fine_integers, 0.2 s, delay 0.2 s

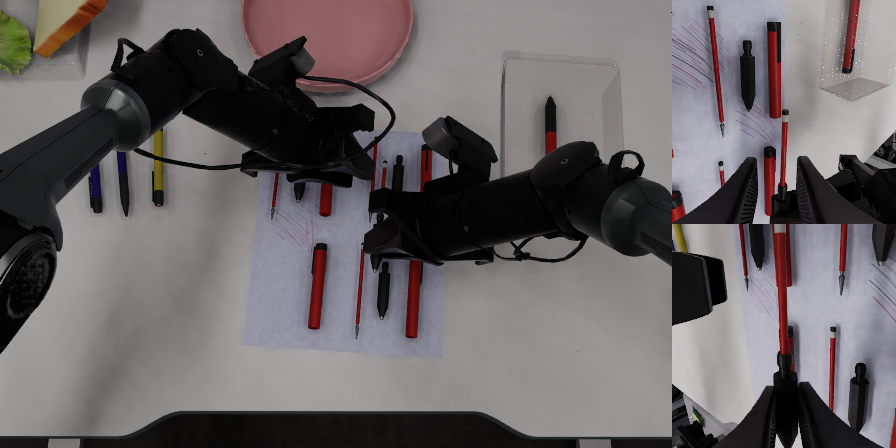R 297 -51 76, 5 70 -72, -7 -71 -70, 12. L 366 -23 101, -6 -69 -72, -4 -72 69, 22. Camera -2 -4 864, 37 0 -93, 1 -100 0
29651,-5115,7605,-23669,1072,-312,1197,36626,-2296,10058,23753,-733,-554,2178

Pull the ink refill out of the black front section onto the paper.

29418,-5154,7155,-23688,934,-183,0,36208,-2642,9521,23666,-730,-568,2214
